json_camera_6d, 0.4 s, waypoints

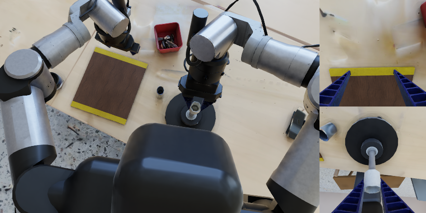R 111 2 839, -7 52 85, 98 21 -5, 33. L -144 -215 1011, 4 10 99, 95 32 -7, 91. Camera 983, 0 -22 -98
{"right": {"position": [0.111, 0.002, 0.839], "rotation": [0.203, -0.830, 0.520, 0.977, 0.207, -0.051], "gripper": 0.033}, "left": {"position": [-0.144, -0.215, 1.011], "rotation": [0.323, -0.943, 0.079, 0.945, 0.318, -0.070], "gripper": 0.091}}

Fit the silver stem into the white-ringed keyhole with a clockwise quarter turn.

{"right": {"position": [0.111, 0.002, 0.838], "rotation": [0.460, -0.730, 0.505, 0.873, 0.476, -0.106], "gripper": 0.000}, "left": {"position": [-0.144, -0.215, 1.011], "rotation": [0.324, -0.943, 0.080, 0.945, 0.318, -0.070], "gripper": 0.090}}
